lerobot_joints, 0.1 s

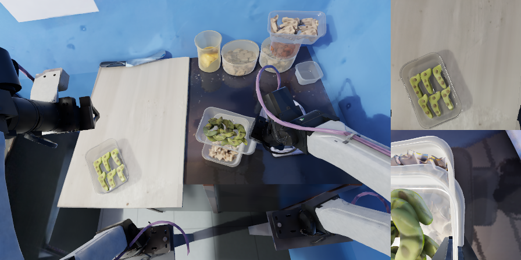R joints 17 71 37 -30 -4 47, 260 -157 95, 40 20 -90, -41 -84 -37, 3. L joints 13 74 90 -79 6 12, 273 297 318, 48 1 -88, 0 -100 -1, 90. Camera -2 1 703, 46 5 -89, -11 -99 -11
{"right_j1.pos": 17.1, "right_j2.pos": 71.0, "right_j3.pos": 36.8, "right_j4.pos": -29.9, "right_j5.pos": -4.0, "right_j6.pos": 47.0, "right_grip.pos": 3, "left_j1.pos": 12.9, "left_j2.pos": 73.7, "left_j3.pos": 90.4, "left_j4.pos": -78.7, "left_j5.pos": 5.7, "left_j6.pos": 11.9, "left_grip.pos": 100}

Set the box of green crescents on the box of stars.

{"right_j1.pos": 19.2, "right_j2.pos": 73.6, "right_j3.pos": 34.4, "right_j4.pos": -25.1, "right_j5.pos": -2.2, "right_j6.pos": 48.3, "right_grip.pos": 0, "left_j1.pos": 12.9, "left_j2.pos": 73.7, "left_j3.pos": 90.4, "left_j4.pos": -78.7, "left_j5.pos": 5.7, "left_j6.pos": 11.9, "left_grip.pos": 100}
